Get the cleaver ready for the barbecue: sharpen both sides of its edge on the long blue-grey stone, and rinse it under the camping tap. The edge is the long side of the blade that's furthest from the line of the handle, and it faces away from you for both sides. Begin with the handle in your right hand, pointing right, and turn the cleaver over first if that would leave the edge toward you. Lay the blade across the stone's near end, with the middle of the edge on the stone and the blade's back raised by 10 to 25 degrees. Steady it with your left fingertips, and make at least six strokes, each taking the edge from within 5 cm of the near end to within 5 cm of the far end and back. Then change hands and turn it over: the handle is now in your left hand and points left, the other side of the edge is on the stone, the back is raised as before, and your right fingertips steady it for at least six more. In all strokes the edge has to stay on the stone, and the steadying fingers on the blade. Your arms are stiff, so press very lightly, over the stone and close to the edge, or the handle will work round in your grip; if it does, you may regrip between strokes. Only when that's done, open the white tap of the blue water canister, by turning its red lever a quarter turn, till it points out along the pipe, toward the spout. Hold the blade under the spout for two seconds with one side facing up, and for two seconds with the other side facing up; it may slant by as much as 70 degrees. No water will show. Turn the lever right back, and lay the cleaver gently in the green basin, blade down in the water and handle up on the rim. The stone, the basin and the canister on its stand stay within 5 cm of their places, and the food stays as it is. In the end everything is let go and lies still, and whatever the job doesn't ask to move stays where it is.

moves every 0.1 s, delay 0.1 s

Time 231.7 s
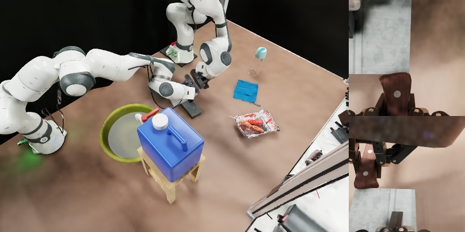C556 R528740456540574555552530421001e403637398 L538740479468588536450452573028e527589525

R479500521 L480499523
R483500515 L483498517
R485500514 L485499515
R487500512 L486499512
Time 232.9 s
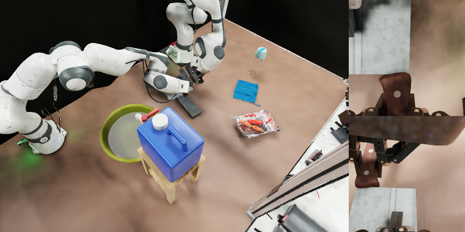C556 R521740466540574554553530421001e401635403 L531740489468588536450453573028e528586534

R493500504 L493500501
R494500503 L493500500
R494500503 L493500500
R495500502 L495500500
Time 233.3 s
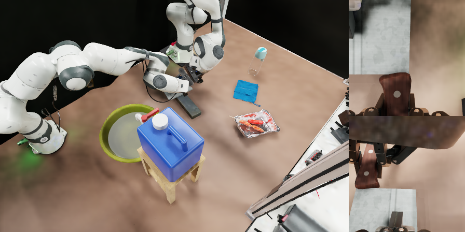C556 R521740467540574554553530421001e401635403 L530740490469588536451453573028e528586535

R496500502 L497500500
R498499501
hold
hold
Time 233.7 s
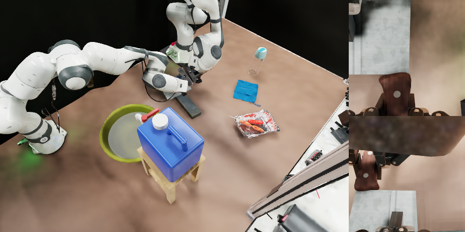C556 R520740468539574554551531420001e400634403 L529740490469588536451453573028e528586535

hold
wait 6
R498492496 L502495498507500504490
R495484492 L503490497514500509490
R493476488 L504485495520500513490
